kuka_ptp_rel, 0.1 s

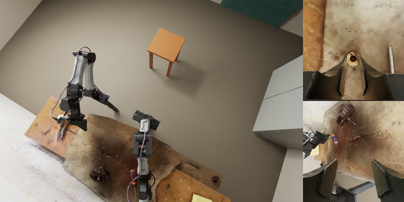R joints 18 39 34 -19 -8 51, 243 -94 280, 80 42 -42, -4 -67 -74, 69. L joints 26 117 66 12 -4 -3, 452 465 100, 66 41 -63, 52 -85 -1, 26. Camera 99 328 1278, -21 -11 -97, -45 89 0

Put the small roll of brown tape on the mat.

R: GRIP(69.2)
L: PTP_REL {A1 -0.04, A2 -0.07, A3 -0.09, A4 0.04, A5 -0.03, A6 -0.03}
L: GRIP(0.0)
